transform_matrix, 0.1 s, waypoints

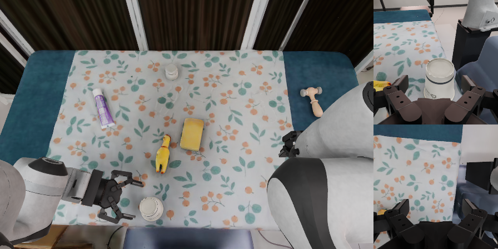R 330 -242 305, -2 0 -100, -100 -2 2, 85. L 309 141 92, -19 -86 -48, -98 22 -1, 85. Camera 211 -16 867, 41 0 -91, -3 -100 -1
right matrix: 0.016 -1.000 -0.016 0.330 -1.000 -0.016 0.002 -0.242 -0.002 0.016 -1.000 0.305; gripper: 0.085
left matrix: -0.113 -0.976 -0.188 0.309 -0.466 0.220 -0.857 0.141 0.878 -0.010 -0.479 0.092; gripper: 0.085

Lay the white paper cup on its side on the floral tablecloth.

left matrix: -0.118 -0.972 -0.205 0.294 -0.486 0.236 -0.841 0.116 0.866 0.000 -0.501 0.063; gripper: 0.084
